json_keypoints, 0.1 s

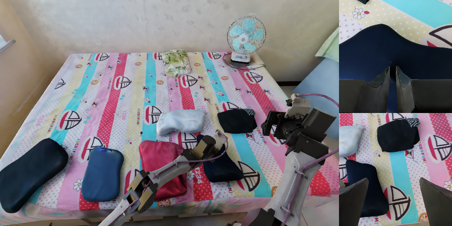R 340 -488 355, 89 -15 -42, -17 -99 -1, 83. L 394 -316 79, 49 -75 -45, -84 -54 -1, 9. Camera -58 -37 894, 68 -4 -73, -7 -100 -1
{"right": {"points": [232.4, -469.6, 405.9, 348.4, -437.0, 355.7, 330.8, -538.3, 354.3]}, "left": {"points": [336.0, -225.9, 133.8, 381.8, -323.5, 79.2, 406.6, -307.5, 79.4]}}

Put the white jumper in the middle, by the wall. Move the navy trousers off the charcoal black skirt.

{"right": {"points": [232.5, -469.5, 405.7, 348.7, -436.6, 355.5, 330.7, -538.7, 354.2]}, "left": {"points": [331.8, -226.5, 127.7, 378.8, -322.0, 71.4, 395.8, -311.5, 71.3]}}
